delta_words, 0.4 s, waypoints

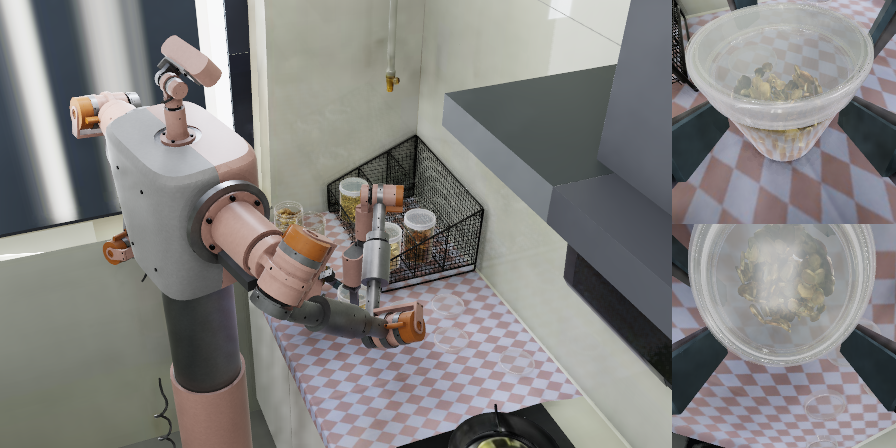R 69 1243 1505, 1 100 -1, 57 0 82, 78. L 18 1275 1524, 81 58 -8, -10 0 -99, 77. Camera 1354, 0 56 83, 100 0 0

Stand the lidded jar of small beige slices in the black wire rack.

R right 15 up 18 near 5 tipaway 0 open 1 L near 2 tipaway 0 close 7
